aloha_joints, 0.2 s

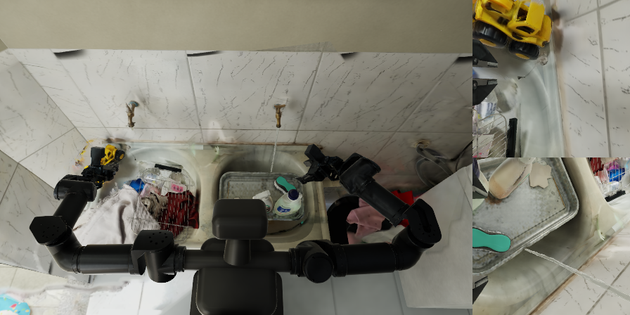R joints 61 -94 -57 -123 -65 41 31, 414 -274 202, 31 53 -79, 87 -50 0, 79. L joints -55 93 -76 -87 79 21 -15, 464 588 127, 70 -9 -71, -17 -99 -4, 13. Camera -147 -4 1326, 49 1 -87, 2 -100 0
[-0.952, 1.617, -1.324, -1.515, 1.379, 0.373, -0.259, 0.13, 1.066, -1.644, -1.003, -2.155, -1.129, 0.723, 0.537, 0.74]

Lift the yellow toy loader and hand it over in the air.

[-0.948, 1.602, -1.329, -1.435, 1.356, 0.334, -0.324, 0.14, 1.066, -1.644, -1.003, -2.155, -1.129, 0.723, 0.537, 0.75]
